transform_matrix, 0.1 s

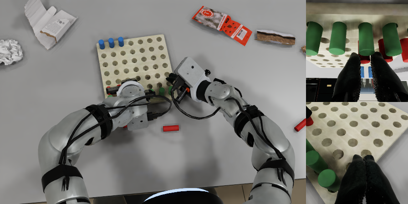R 401 -61 23, 59 63 -50, 74 -67 1, 0. L 383 47 41, 55 3 -84, -8 100 -1, 12. Camera 7 31 963, 34 -4 -94, -11 -99 0
right matrix: 0.328 0.738 0.590 0.401 0.376 -0.675 0.635 -0.061 0.867 0.014 -0.499 0.023; gripper: 0.000
left matrix: -0.833 -0.077 0.547 0.383 -0.070 0.997 0.034 0.047 -0.548 -0.010 -0.836 0.041; gripper: 0.012

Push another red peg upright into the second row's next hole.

right matrix: 0.353 0.738 0.575 0.396 0.387 -0.675 0.628 -0.060 0.852 0.001 -0.524 0.017
left matrix: -0.835 -0.077 0.545 0.381 -0.068 0.997 0.035 0.047 -0.546 -0.008 -0.838 0.038; gripper: 0.000
